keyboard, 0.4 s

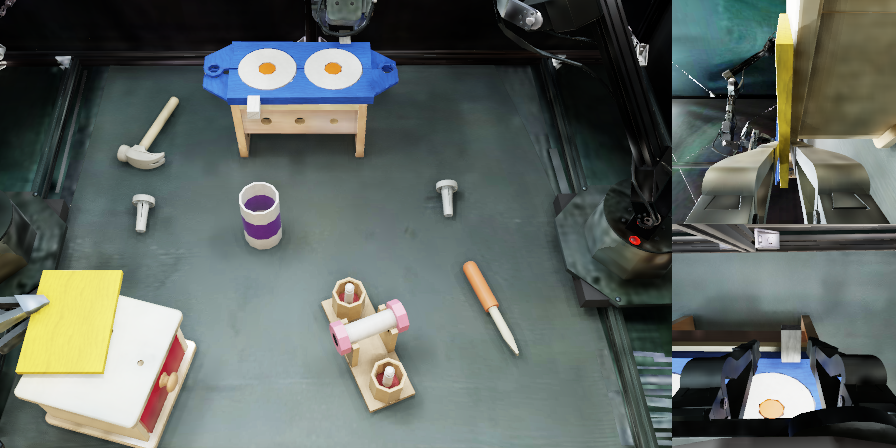R 21 697 832, -1 100 1, 100 1 1, 38. L -351 740 360, 93 1 37, -1 100 -1, 8. Camera 857, 2 84 55, 100 -2 0

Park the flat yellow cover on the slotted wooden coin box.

R> f7 x1 L> x8
